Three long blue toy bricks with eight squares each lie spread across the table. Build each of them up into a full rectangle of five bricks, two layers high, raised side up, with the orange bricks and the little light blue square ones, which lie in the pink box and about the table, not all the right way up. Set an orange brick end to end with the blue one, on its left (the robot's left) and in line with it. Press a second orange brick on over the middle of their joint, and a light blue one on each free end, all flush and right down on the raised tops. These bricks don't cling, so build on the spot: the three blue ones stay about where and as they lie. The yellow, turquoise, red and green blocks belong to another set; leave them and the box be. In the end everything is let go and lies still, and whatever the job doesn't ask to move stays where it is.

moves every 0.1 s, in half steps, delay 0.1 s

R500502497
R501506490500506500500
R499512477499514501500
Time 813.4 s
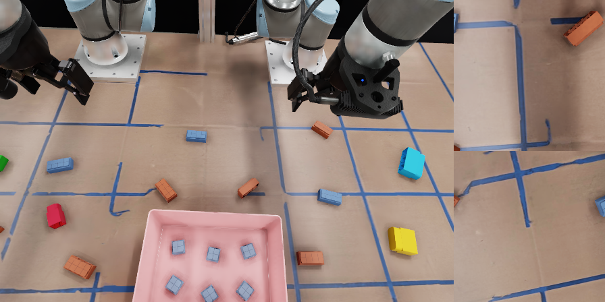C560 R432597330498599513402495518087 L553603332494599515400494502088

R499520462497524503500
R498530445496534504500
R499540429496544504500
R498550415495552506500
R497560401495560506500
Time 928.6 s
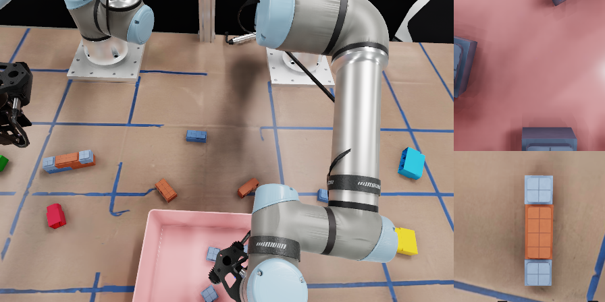C560 R390636334500600500526500403050 L525676251500600500565499576050

L496504502
L496502502
hold
hold
hold
hold
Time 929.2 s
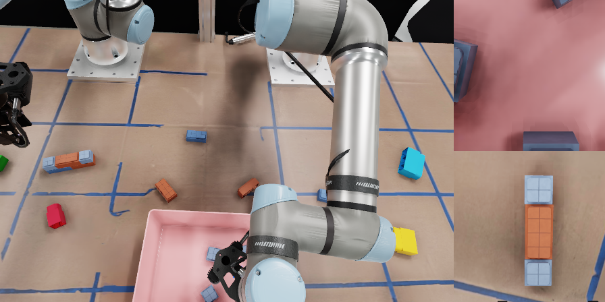C560 R390636334500600500526500403050 L525676251500600500565499576050

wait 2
L501500499500500500460
L501500499500500500460
L501500499500500500460
hold
L501486499499500501462
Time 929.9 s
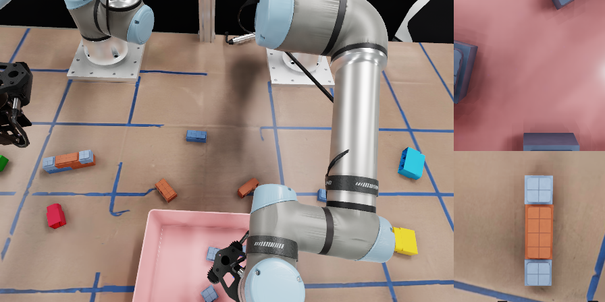C560 R390636334500600500526500403050 L524677251500600500565499576035

L501474499499500501469
L500462500499500501469
L503452500500500500469
L501444499
L501442499
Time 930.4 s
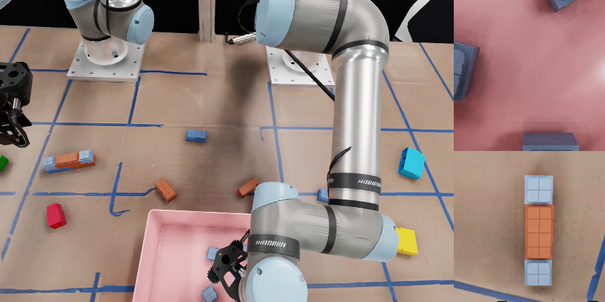C560 R390636334500600500526500403050 L524675251500600501565500576031

L501442499
L501442499
L501442499
L501442499
L501442499
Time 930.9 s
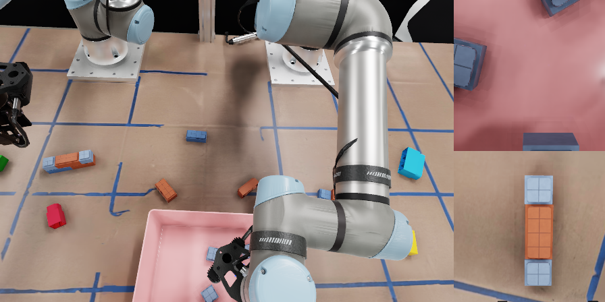C560 R390636334500600500526500403050 L524667251500600501565499576031

L501442499
L501442499
L501442499
L501442499
L501442499
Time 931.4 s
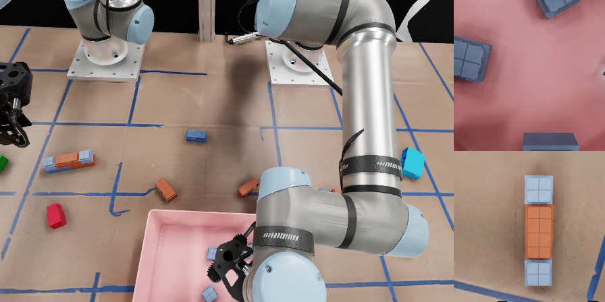C560 R390636334500600500526500403050 L525660251500600501565499576031

L501442499
L501442499
L501442499
L501442499
L501442499
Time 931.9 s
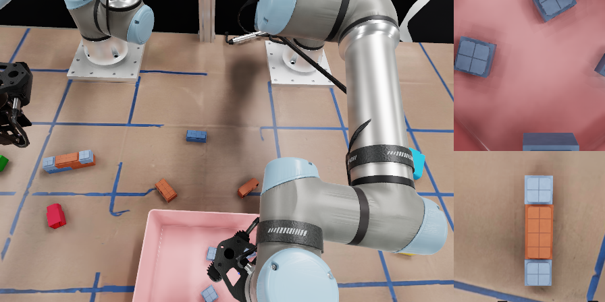C560 R390636334500600500526500403050 L525652251500600501565499576031

L501442499
L501442499
L500442500
L500454500
L500466500
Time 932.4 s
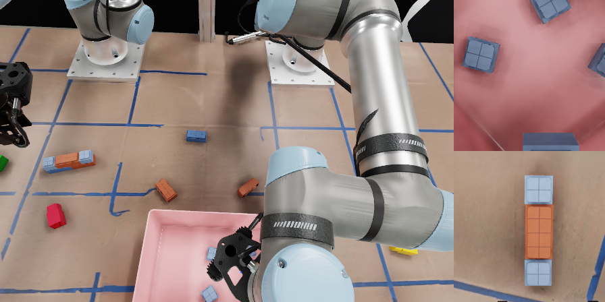C560 R390636334500600500526500403050 L525645251500600501565499576031

L500476500
L500484500
L501490499
L501494499
hold
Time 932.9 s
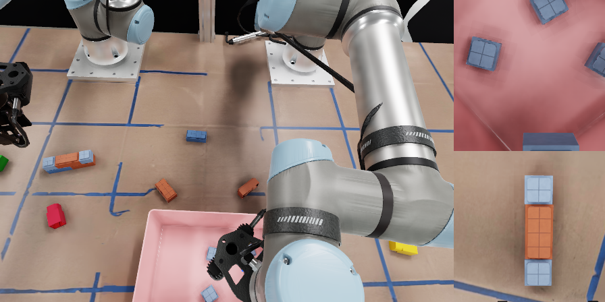C560 R390636334500600500526500403050 L525641251500600501565499576031

hold
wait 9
L507502501
L530506503500496500490
L565512505500492500490
L608516508499488501490
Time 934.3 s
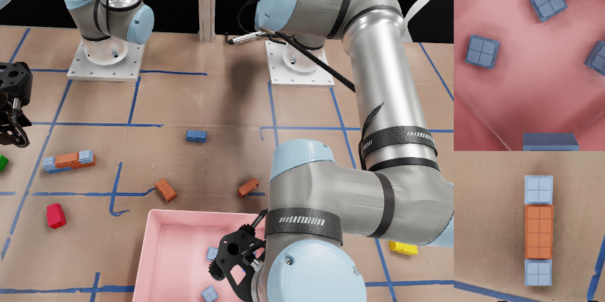C560 R390636334500600500526500403050 L526642251500600501565499576031

L651520517499482501490
L689528532499478501490
L718536553500472500490
L741544578500468500490
L688534569500476500490
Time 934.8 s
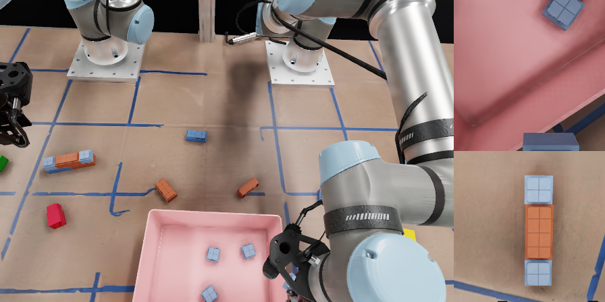C560 R390636334500600500526500403050 L549646254500600501557500582031

L693538590500474500490
L695544612500472500490
L705550640500470500490
L663540618499474499490
L658544635497474500490
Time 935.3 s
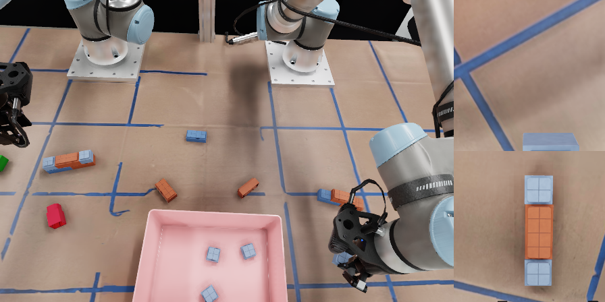C560 R390636334500600500526500403050 L580653269500600501544499590031

L647546647497474500490
L641548663499474499490
L629548668500474500490
L608544661500476500490
L584536640500480500490
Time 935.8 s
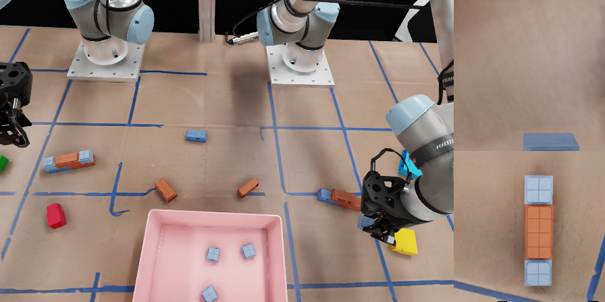C560 R390636334500600500526500403050 L602660291500600500532500595031

L558526606500484500490
L535516569500490500490
L519508539500494500490
L510504519
L505500510
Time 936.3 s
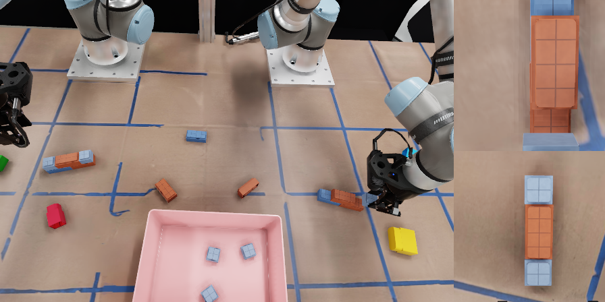C560 R390636334500600500526500403050 L611664306500600501524499597031

L503498503
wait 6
L493504502
L489510503
L485514505
L483514507
L486518506
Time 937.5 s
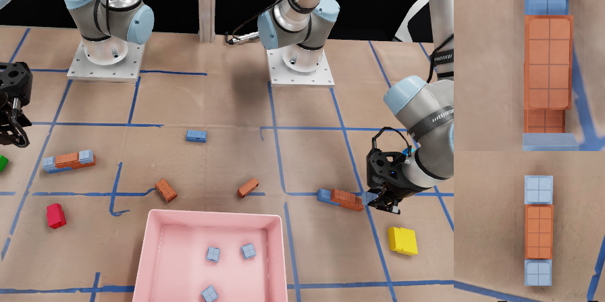C560 R390636334500600500526500403050 L611664307500600500524500597031

L490520505
L492522503
L495520503
L495520503
L493520505
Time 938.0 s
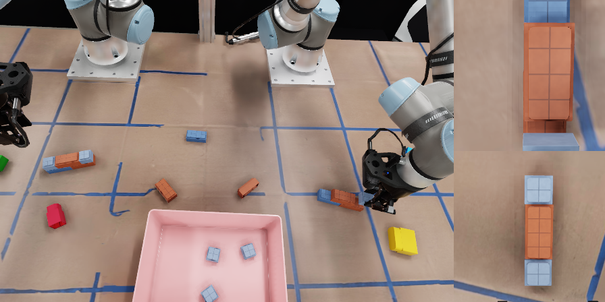C560 R390636334500600500526500403050 L610666307500600500524500597031

L492520503
L492518503
L492516503
L495514503
L496514502
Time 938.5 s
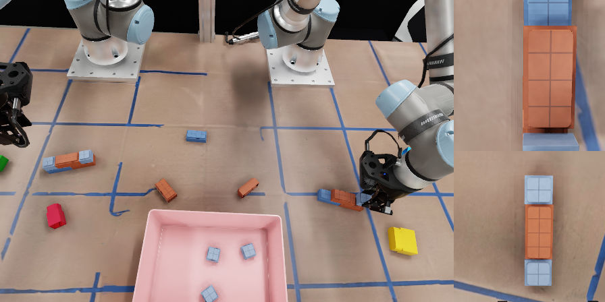C560 R390636334500600500526500403050 L609668307500600500524500597031

L496514502
L496514502
L497514503
L497514503
L497514503
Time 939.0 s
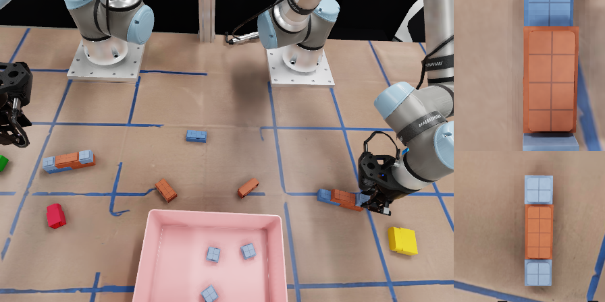C560 R390636334500600500526500403050 L609670307500600500524500597031

L497514503
L497514503
L499514501
L497514500
L497514500
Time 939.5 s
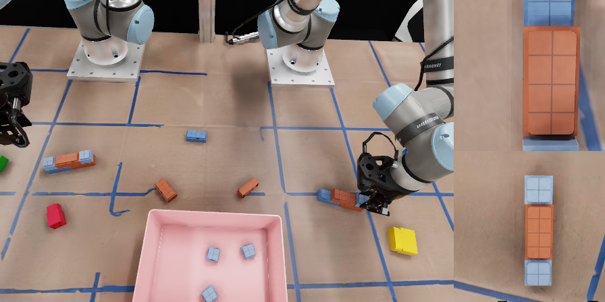C560 R390636334500600500526500403050 L609671307500600500524500597031

L497512500
L497510500
L499508501
L499506501
L499506501
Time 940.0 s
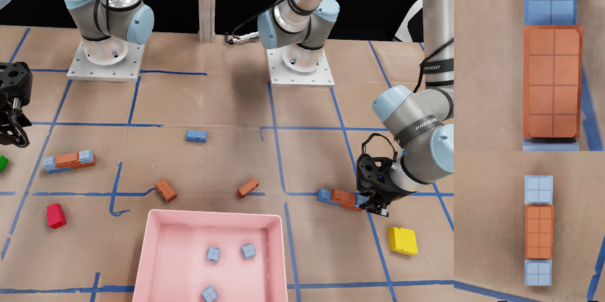C560 R390636334500600500526500403050 L609672307500600500524500597031

L499504501
hold
hold
hold
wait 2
L500498500499500499519
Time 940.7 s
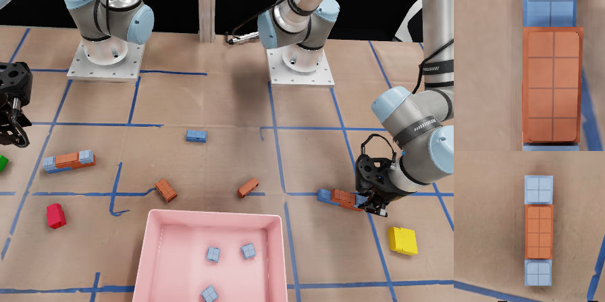C560 R390636334500600500526500403050 L609673308500600501524499597031

L500498500499500499519
L500498500499500499519
L500496500500500500519
L500484500500500500518
L501472499
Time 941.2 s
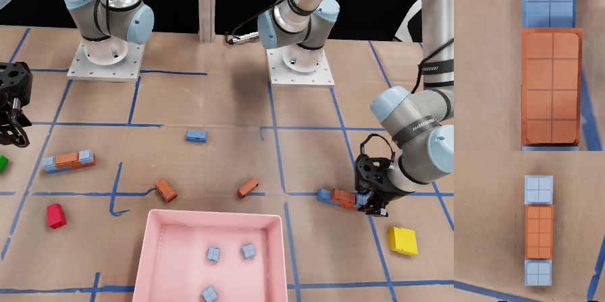C560 R390636334500600500526500403050 L609673308500600500524500597049

L501462499
L500456497
L501452499
L501452499
L501462499
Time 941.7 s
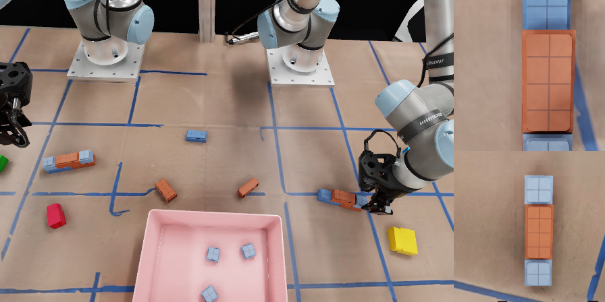C560 R390636334500600500526500403050 L609668308500600501524499597050

L501474499
L501484499
L501492499
L501496499
hold
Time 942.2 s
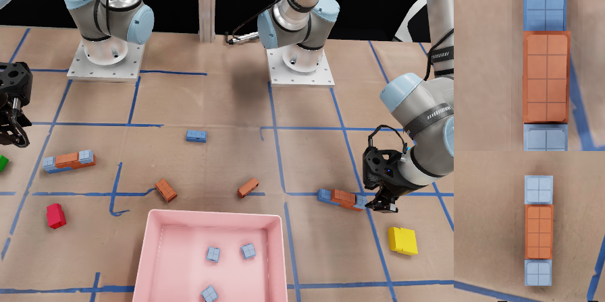C560 R390636334500600500526500403050 L609663308500600500524500597050

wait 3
L497502495
L489496479500496500500
L478490456500490500500
L460484427500484500500
L440476399500478500500
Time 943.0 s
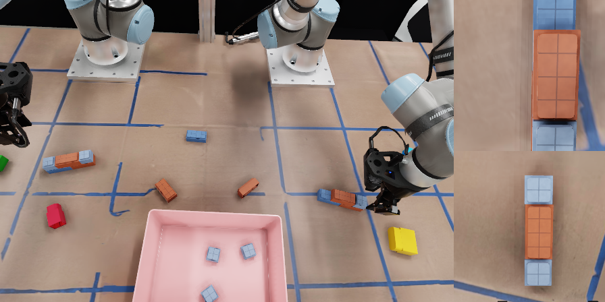C560 R390636334500600500526500403050 L608662305500600500522500597050

L419468371500470500500
L395462350500464500500
L367456336501460501500
L342452329501456501500
L317450329501452501500
